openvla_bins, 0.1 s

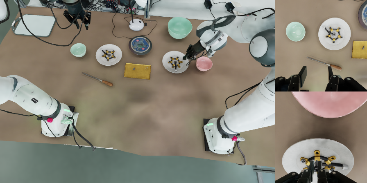R 352 -251 1161, -48 37 80, 4 91 -40, 12. L -310 -365 875, -2 40 92, 100 7 -1, 46. Camera 1044, 1 -40 -92

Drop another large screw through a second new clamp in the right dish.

128 128 129 128 128 127 1 128 128 128 128 128 128 132
